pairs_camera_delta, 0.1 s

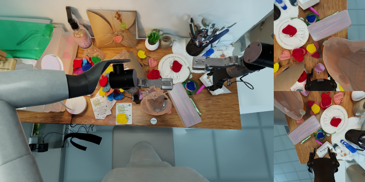R 311 -44 666, -13 20 97, 15 -96 22, 54. L 8 13 743, 22 21 95, 2 98 -22, 58. Camera 756, -1 -22 -98

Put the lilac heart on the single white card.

R: position x=+0 y=+0 z=+0 rotation rx=+0.0 ry=+0.1 rz=+0.0 grip=-1 | L: position x=+0 y=+2 z=+6 rotation rx=+0.0 ry=-0.1 rz=+0.1 grip=+1
